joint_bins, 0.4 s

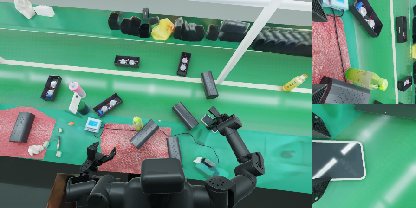R joints -32 -52 40 -83 -13 55 47, 480 -399 5, 18 17 -97, 68 -73 0, 76. L joints 57 7 45 -160 22 49 -36, 253 327 202, 76 -23 -61, -26 -96 4, 108. Camera 79 12 1280, 39 2 -92, 5 -100 0

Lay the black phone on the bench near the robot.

126 127 129 125 128 132 131 128 128 128 128 128 128 128 128 255
